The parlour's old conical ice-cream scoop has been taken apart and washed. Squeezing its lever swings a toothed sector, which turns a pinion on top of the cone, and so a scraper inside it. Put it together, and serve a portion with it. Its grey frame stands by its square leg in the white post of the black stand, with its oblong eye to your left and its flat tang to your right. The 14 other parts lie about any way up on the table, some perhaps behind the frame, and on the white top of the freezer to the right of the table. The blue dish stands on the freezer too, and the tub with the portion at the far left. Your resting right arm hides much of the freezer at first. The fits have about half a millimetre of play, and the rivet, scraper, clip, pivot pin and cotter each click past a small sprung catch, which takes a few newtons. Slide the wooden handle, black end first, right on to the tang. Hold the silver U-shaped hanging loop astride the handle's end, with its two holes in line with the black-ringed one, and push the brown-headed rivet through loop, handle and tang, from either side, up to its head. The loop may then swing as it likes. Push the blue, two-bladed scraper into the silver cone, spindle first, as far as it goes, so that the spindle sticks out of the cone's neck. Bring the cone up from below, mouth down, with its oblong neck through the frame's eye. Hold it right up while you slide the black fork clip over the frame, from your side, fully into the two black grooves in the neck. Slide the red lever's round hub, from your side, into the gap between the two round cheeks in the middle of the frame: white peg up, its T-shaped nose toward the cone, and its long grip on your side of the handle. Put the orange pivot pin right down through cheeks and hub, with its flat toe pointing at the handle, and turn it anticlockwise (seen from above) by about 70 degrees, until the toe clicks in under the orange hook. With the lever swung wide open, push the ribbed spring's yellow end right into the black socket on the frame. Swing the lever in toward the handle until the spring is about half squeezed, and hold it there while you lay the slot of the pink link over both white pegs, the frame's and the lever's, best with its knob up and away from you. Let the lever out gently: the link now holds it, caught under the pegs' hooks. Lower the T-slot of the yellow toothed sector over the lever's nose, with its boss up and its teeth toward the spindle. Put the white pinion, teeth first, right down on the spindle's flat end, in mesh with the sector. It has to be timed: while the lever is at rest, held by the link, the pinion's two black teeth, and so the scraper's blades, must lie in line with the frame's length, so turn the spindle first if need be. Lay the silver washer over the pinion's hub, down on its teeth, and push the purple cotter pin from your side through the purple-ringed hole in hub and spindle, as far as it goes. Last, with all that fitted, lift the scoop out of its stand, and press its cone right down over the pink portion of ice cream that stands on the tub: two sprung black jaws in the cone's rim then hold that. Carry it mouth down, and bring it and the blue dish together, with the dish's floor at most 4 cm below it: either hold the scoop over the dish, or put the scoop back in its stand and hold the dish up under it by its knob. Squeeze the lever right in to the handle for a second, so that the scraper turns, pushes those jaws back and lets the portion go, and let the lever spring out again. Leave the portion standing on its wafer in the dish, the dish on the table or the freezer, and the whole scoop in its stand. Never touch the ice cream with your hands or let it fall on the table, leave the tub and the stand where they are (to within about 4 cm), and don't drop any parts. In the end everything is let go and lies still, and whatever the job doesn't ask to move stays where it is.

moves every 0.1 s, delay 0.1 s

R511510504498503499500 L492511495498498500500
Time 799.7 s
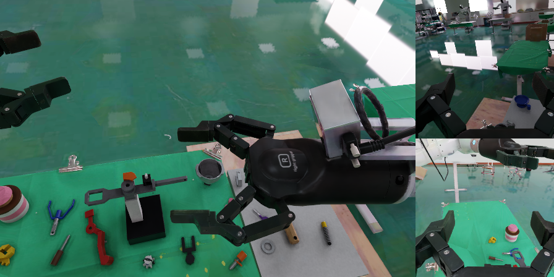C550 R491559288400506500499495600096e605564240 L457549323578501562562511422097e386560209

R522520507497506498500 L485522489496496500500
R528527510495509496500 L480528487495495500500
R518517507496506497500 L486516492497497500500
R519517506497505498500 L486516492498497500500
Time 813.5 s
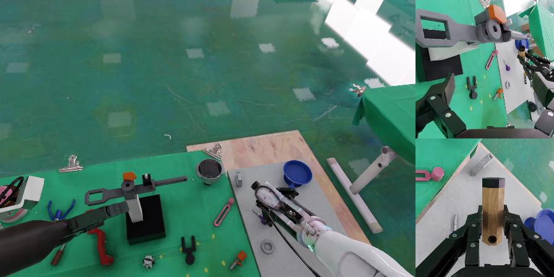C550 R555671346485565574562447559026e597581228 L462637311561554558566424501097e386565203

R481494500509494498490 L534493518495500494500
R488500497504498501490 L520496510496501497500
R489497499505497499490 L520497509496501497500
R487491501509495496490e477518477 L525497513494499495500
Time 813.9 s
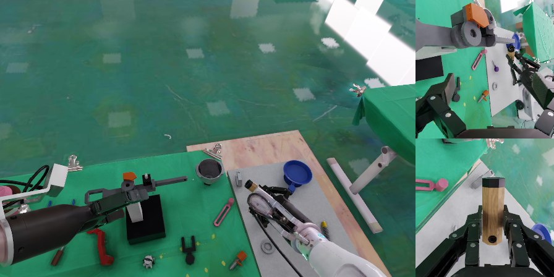C550 R550668346482558579555439557026e590590218 L472635316565553555560420506097e390565211

R482492499509495497490 L535493516495500493500
R488498497505497500490 L521497509497501496500
R489495499506497499490 L521497509496500496500
R488491500508496496490e481510485 L526495514494499495500
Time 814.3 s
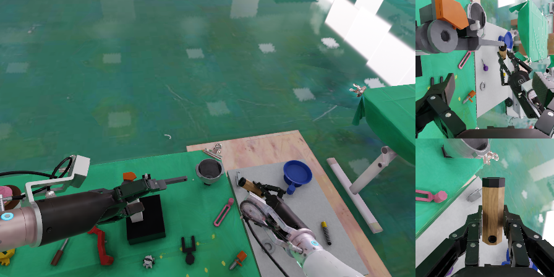C550 R545664347479550584547430553026e583595211 L482634321568552551554417512097e395566220

R482490499509495496490 L535492516494500494500
R488495498505498499490 L521495509497500496500
R485492498508496496490 L508498502
R479485499513494493490
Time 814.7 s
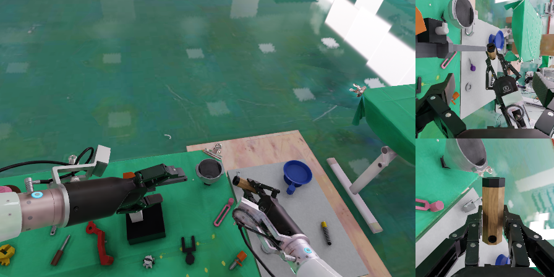C550 R540661347477543587541423549026e578597208 L492631326571551549549415517097e401565227

R473483497515493493490
R472482497515493494490
R472481497515493493490
R471479498515493492490
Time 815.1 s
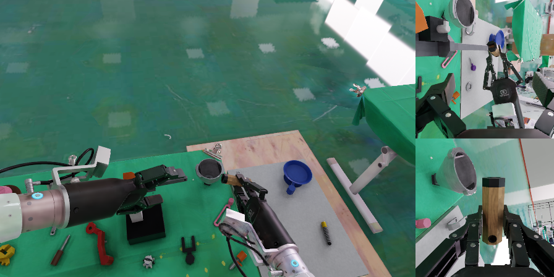C550 R530654347471526592524409533026e570600205 L492632326571551548549415517097e401566227

R470478497516493492490
R471479497515494492490
R480487498509496496490
R482487499508496497490e497499513
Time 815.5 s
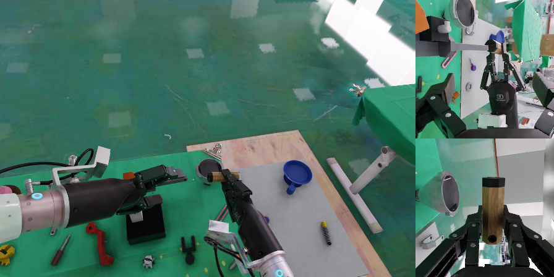C550 R521647346466512593511402517026e565601208 L491632326571551549549415517097e401566227

R484488498509496495490
R485487498509497495490
R489490499506498497490
R487495498503498499490e500499508
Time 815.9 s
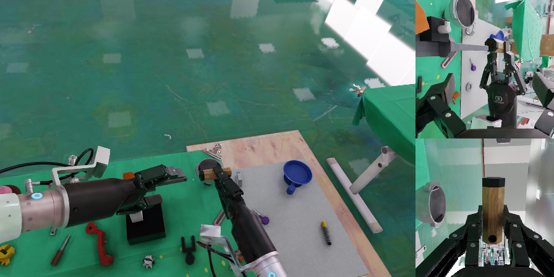C550 R514642345461503592503400505026e563601213 L491632326571551549549415517097e401566227

R489498498e502499506
R492499498
R494498498501500500490
R493500497
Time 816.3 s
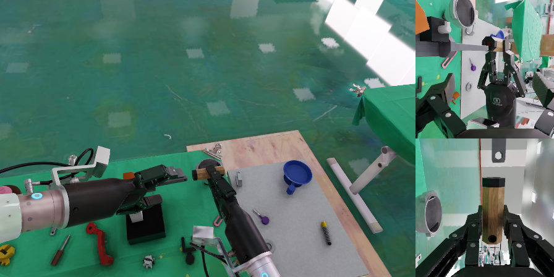C550 R510641344460501592502400502026e563601215 L491632326571551549549415517097e401566227

R491500497
R492498498501500500490e502499505
R496499499e504498505
hold
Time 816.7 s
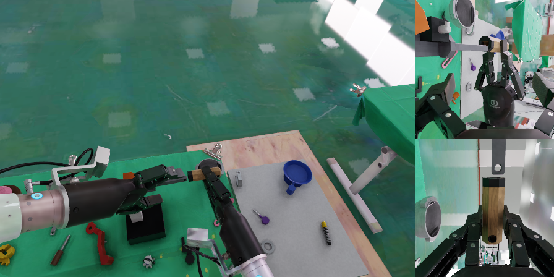C550 R507641343460501591502400501026e562601215 L491632326571551549549415517097e401566227

R502499501
hold
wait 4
R503499498500499499490
R505498496
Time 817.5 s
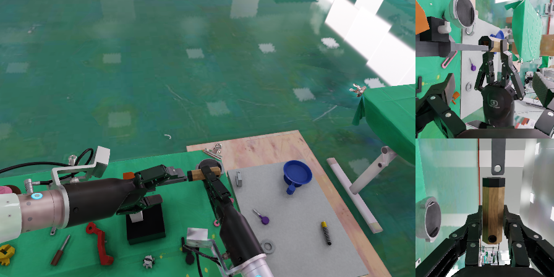C550 R507640343460500592502400501026e562601216 L491632326571551549549415517097e401566227

R506499495500499498490
R504501496
R504501498
R502501499e506498501
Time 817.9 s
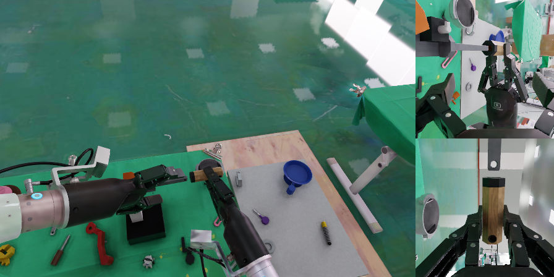C550 R509639342458501591500400501026e566600214 L491632326571551549549415517097e401566227

Re505499502
hold
hold
hold
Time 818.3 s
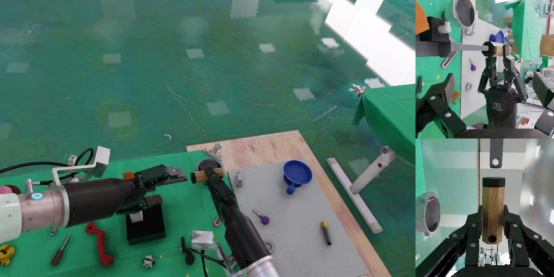C550 R510640342459501591500400501026e567600215 L491632326571551549549415517097e401566227

hold
hold
hold
hold
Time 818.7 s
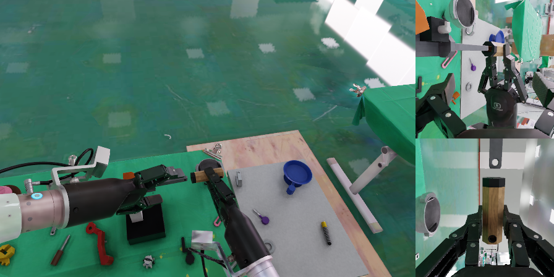C550 R509640342459501591500400501026e567600215 L491632326571551549549415517097e401566227

hold
R499500500499499501506
R498500500
R496500499
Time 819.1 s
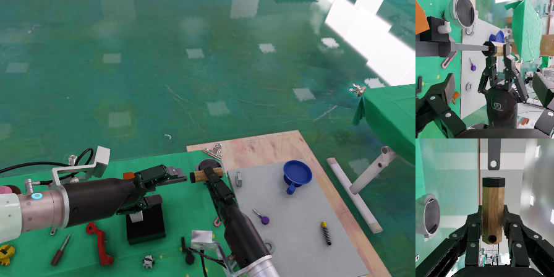C550 R509639342458501591501400501026e568600215 L491632326571551549549415517097e401566227

R494500498
R494501498
R494503498
R493502497
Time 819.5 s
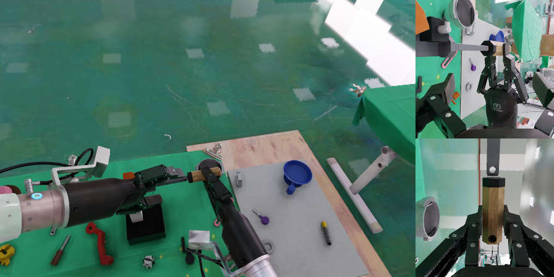C550 R507639342458501591500400501026e567600215 L491632326571551549549415517097e401566227

R493502497
R494502497
R496501498
R498501499
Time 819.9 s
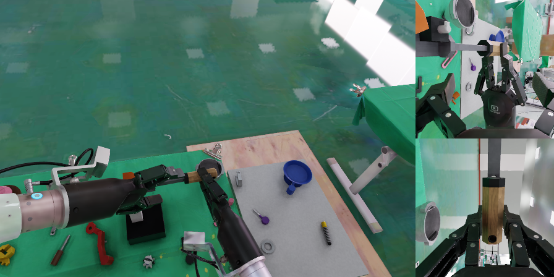C550 R505639341458501591500400501026e566601214 L491632326571551549549415517097e401566227

hold
hold
R493501497500500500508
R485501495
R481501494
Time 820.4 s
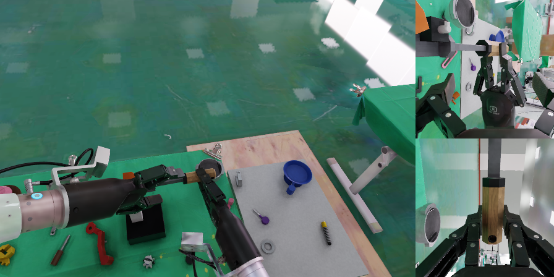C550 R504639341458501591500400501026e565601214 L491632326571551549549415517097e401566227

R480501494
R481501494
R480500494
R482500495
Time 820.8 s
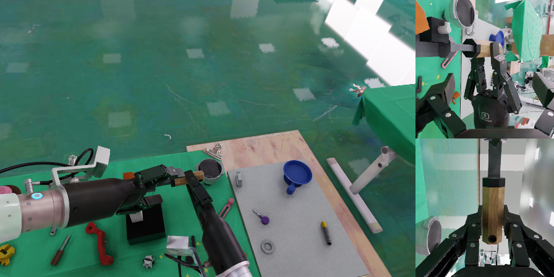C550 R496639338458501591500400501026e560602212 L491632326571551549549415517097e401566227

R485501495
R488501496e496500503
R493501497e500499505
R492500498
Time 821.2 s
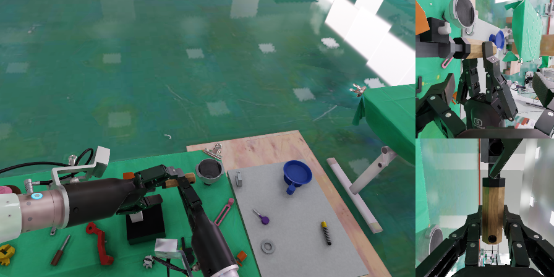C550 R491639337458501591500400501026e557602211 L491632326571551549549415517097e401566227

R493500498
R491500498
R491500497
R491501497
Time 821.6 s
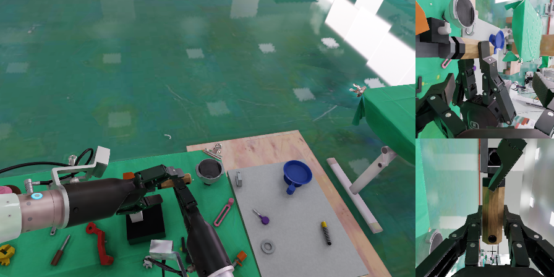C550 R488639336458501591500400501026e556602212 L491632326571551549549415517097e401566227

R494501498
R496500499
R496500499
R496500499
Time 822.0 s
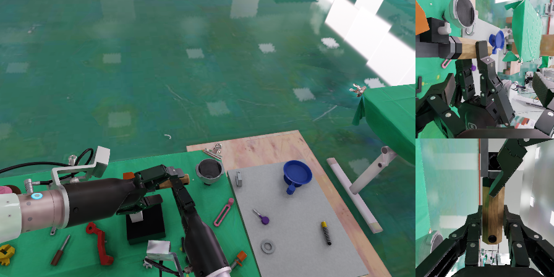C550 R487639336458501591500400501026e555602212 L491632326571551549549415517097e401566227

R496500499
R496500499
R496500499
R497500498
R497500498
R497500498
R497501498
R497501499
R497501499
R498501498
R498501498
R498501498
R498501498500500501514
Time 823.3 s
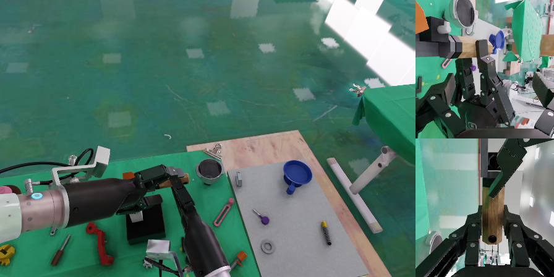C550 R487639336458501591500400501026e555602212 L491632326571551549549415517097e401566227

R498501498500500500513
R503499502500501500509
R506499503
R505502501
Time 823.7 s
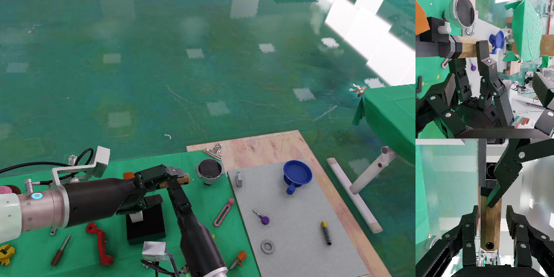C550 R485639335457501590501400501038e555602213 L491632326571551549549415517097e401566227

R504502501
hold
R506499487
R513498473
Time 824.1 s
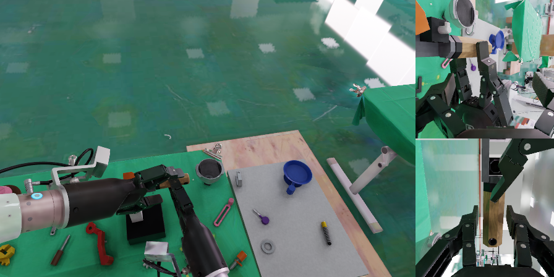C550 R486640336458501591501400502038e555602213 L491632326571551549549415517097e401566227

R512504477
R516508490496503505500
R520506497493506510500
R523511501491507513492
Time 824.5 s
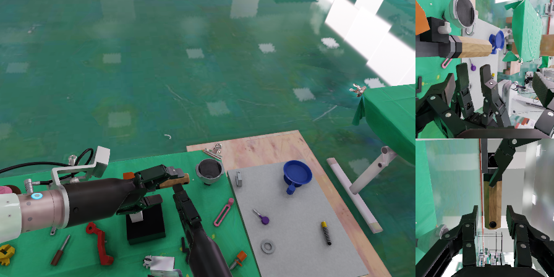C550 R490640328459501591503400503038e559602206 L491632326571551549549415517097e401566227

R523514505490508514492
R524514509490508514494
R522513509489508515500e505499502
R522515511489509514500e505499504
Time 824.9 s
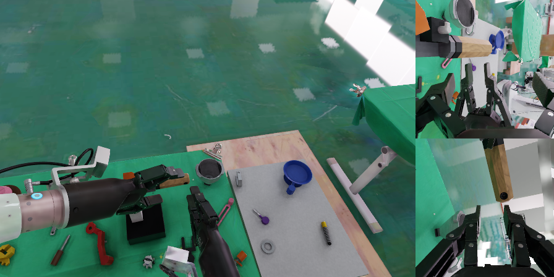C550 R501645330469508595527405516031e560602203 L491632326571551549549415517097e401566227

R520515512490509514500
R519513513490508514500
R519512513490509514500
R520513512490509514500
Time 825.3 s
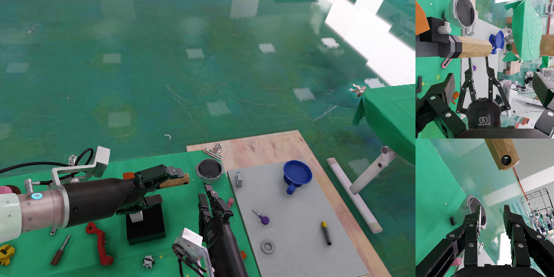C550 R510651335479517596547415525031e561602204 L491632326571551549549415517097e401566227

R518516511490509514500e500500505
R518515511490509514500e501500508
R517513513490509514500
R519512513490510514500
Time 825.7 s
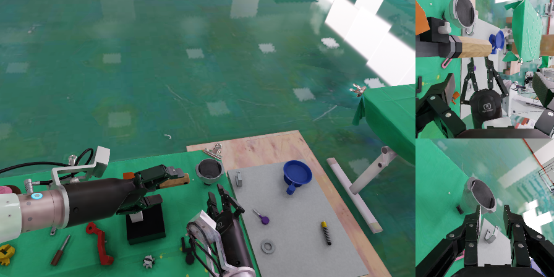C550 R518657340487527595566430529031e560602205 L491632326571551549549415517097e401566227

R518512512490510515500
R515512511491510516500e506498516
R516512512491510516500e512497523
R518512512491509513500
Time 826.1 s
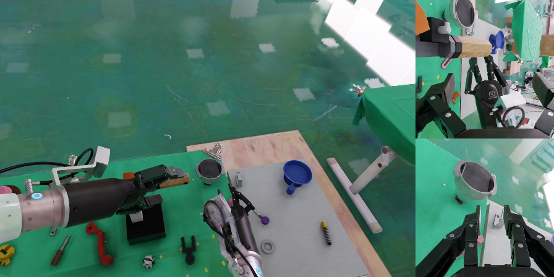C550 R525663344493539592582450527031e560602208 L491632326571551549549415517097e401566227

R519511512491510514500
R518511511491510514500
R518510512491510514500e518491529
R519510511491510514500e520489531
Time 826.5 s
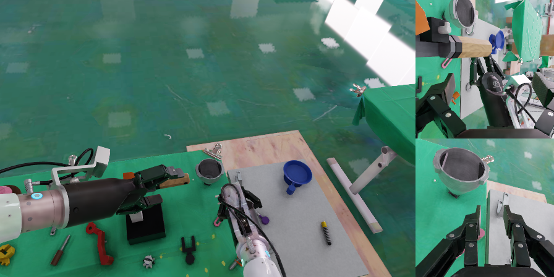C550 R532669348496550587593471521031e564600216 L491632326571551549549415517097e401566227

R519509512491509513500
R517509511491509513500
R515508510491509513500
R510505506494506508500
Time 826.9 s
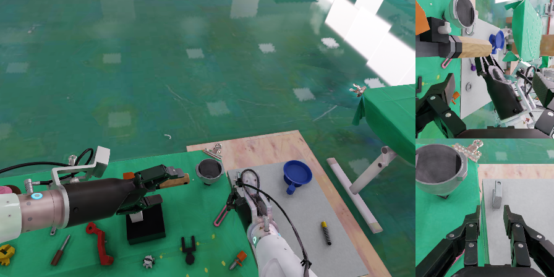C550 R538673351496560580599492510031e570596226 L491632326571551549549415517097e401566227

R506505507498503503500
R501509507
R499508507499501502500e499496511
R497505507e501495512
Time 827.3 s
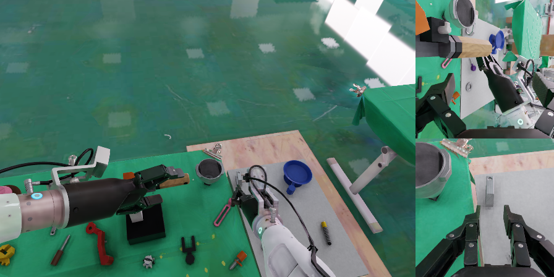C550 R541677354497564577600498506031e571595231 L491632326571551549549415517097e401566227

R500504507
R501505505499500501500
R499504506
R499504506500501501500
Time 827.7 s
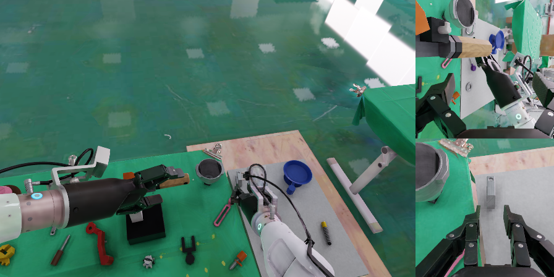C550 R541679356496564577600500505031e571593234 L491632326571551549549415517097e401566227

R499503503
R496500501
R497499501
R498499501
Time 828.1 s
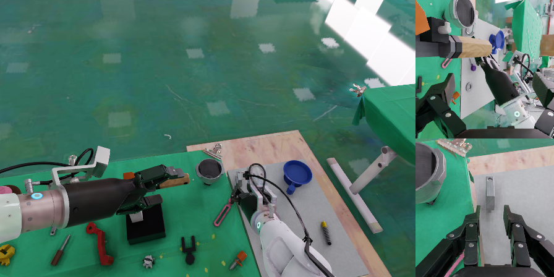C550 R541680357497564576600500505031e570593235 L491632326571551549549415517097e401566227

R498499501
R498499501
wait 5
R499508506499499500500
R499516511498497500500
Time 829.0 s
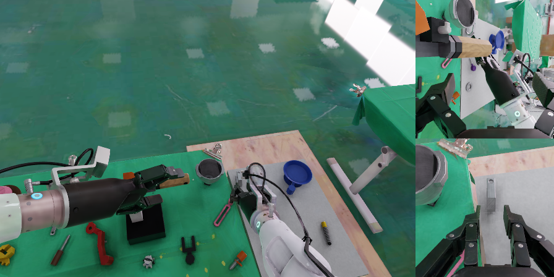C550 R541681357496564576600500505031e569593236 L491632326571551549549415517097e401566227

R497516513
R496514513
R495510509
R495506507
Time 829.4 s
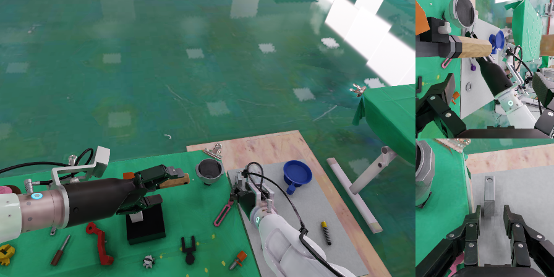C550 R541687362495566575600500507031e565591241 L491632326571551549549415517097e401566227

R497502504500500500470
R498500502500500500470
R499499501500500500481
R500500500500500500489
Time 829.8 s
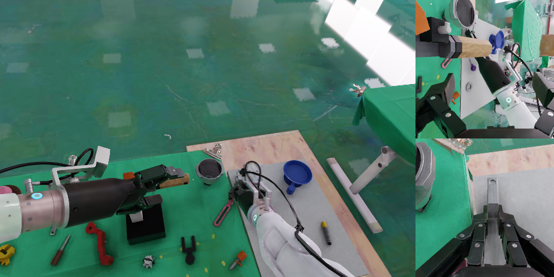C550 R540688363495566575600501506013e562591242 L491632326571551549549415517097e401566227

R500500500500500500489
R499500500500500500489
R499493500
R500485500
R503477499
R508475497
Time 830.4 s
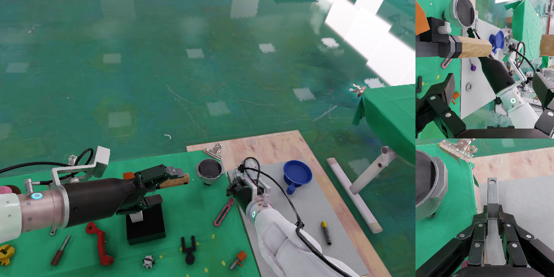C550 R538683364494565576600501507013e565590243 L491632326571551549549415517097e401566227

R507485498e519492504
R507497498e510494504
R505501499
R502499501
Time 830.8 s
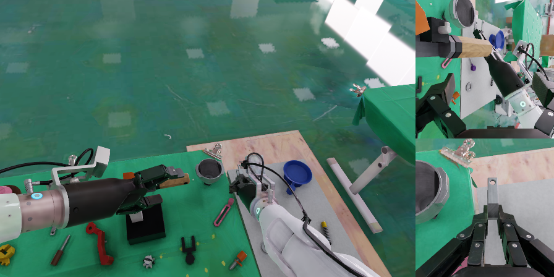C550 R540678363495566575600501506013e571588243 L491632326571551549549415517097e401566227

R502500501
R502500500
hold
hold
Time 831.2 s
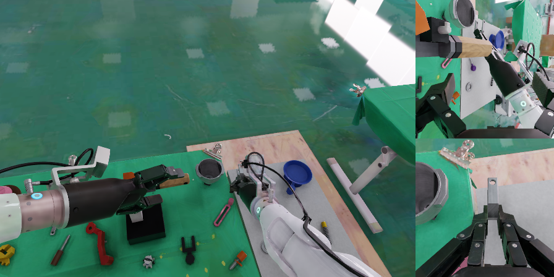C550 R540678363495566575600501506013e571588243 L491632326571551549549415517097e401566227

hold
hold
L489504495496494496460
L478508490492488492460
L470512486490486491460
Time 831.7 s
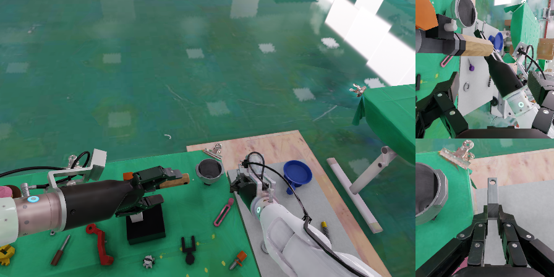C550 R540678363495566575600501506013e571588243 L489633324570550551544414523077e399566224

L471510488490486490468
L472509488491485490480
L473509487491485490490
L473509487491486490500
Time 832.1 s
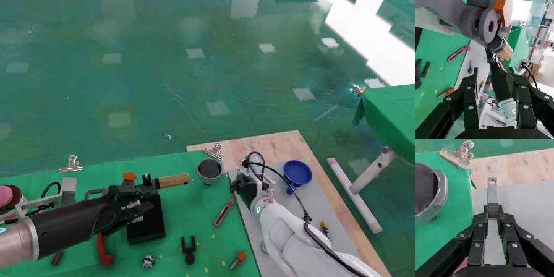C550 R540678363495566575600501506013e571588243 L477637319566548558525413543037e393569211

L471509488491486490500
L472509487490485490500
L472510487490485490500
L473510487491486491500
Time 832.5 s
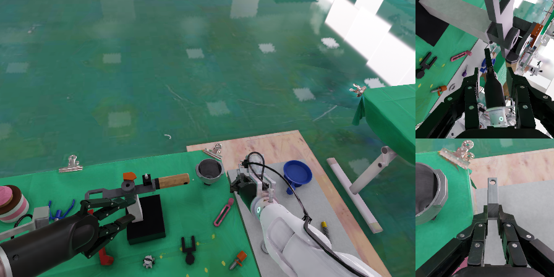C550 R540678363495566575600501506013e571588243 L466641314560547565502418558036e389570200

L473511486491485490500
L473510488491485490500
L472511487491485490500
L472510488492485491500
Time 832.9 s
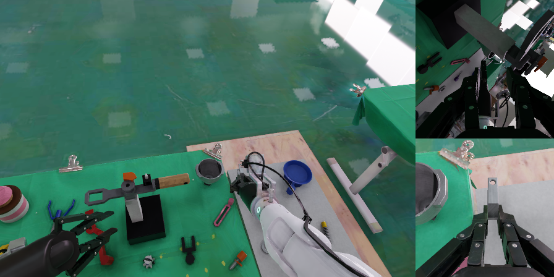C550 R540678363495566575600501506013e571588243 L455645309552548570478428566036e387570191

L473513488491485490500
L474513489491485490500
L473514490491485490500
L474515490492485490500
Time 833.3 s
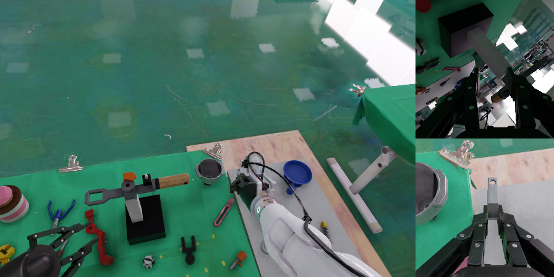C550 R540678363495566575600501506013e571588243 L444650304544551574454442567036e386569183

L473515490492485490500
L473517490491485490500
L473517491492485490500
L472518490492484490500
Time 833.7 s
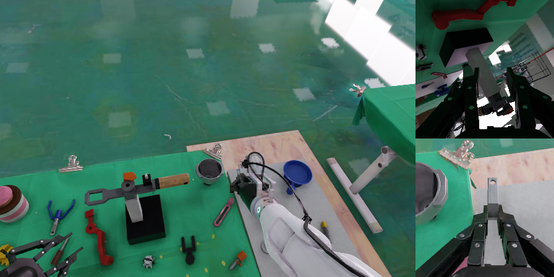C550 R540678363495566575600501506013e571588243 L435656301537554576435456562036e386569178

L473520489492484490500
L475519491493485490500
L475519491493484490500
L476518491493484489500
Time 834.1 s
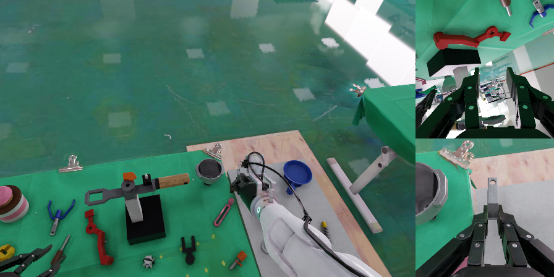C550 R540678363495566575600501506013e571588243 L423664296526558577416475547036e387571174

L476518490493484489500
L477517491493485490500
L482515492494488492500
L486512494496491494500
